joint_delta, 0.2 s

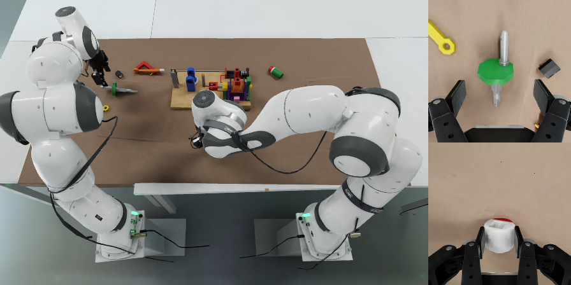R joints 34 10 23 -127 -8 136 41, 281 42 32, 0 0 -100, 40 -91 0, 40. L joints -41 14 45 -113 -13 123 -75, 580 504 100, -1 -3 -100, 100 2 -2, 82. Camera -179 1 1049, 42 2 -91, 0 -100 -2

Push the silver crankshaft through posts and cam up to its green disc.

R500500500500500500500461 L492484497464500535500499
